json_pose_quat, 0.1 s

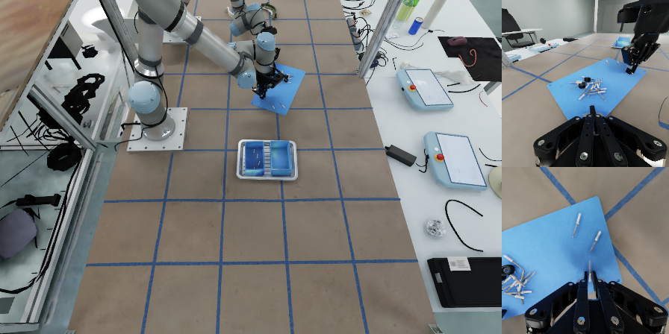R 486 -172 15, 0 0 -100, -67 -75 0, 13. L 554 42 16, 36 -75 -56, -90 -43 0, 0. Camera 419 -1112 993, 0 48 -88, 100 -1 0
{"right": {"position": [0.486, -0.172, 0.015], "rotation": [0.000, 0.934, -0.357, 0.001], "gripper": 0.013}, "left": {"position": [0.554, 0.042, 0.016], "rotation": [0.252, 0.746, -0.472, 0.398], "gripper": 0.000}}

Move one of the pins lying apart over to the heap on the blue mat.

{"right": {"rotation": [0.000, 0.934, -0.357, 0.000], "gripper": 0.000}, "left": {"position": [0.553, 0.043, 0.014], "rotation": [0.251, 0.747, -0.471, 0.396]}}
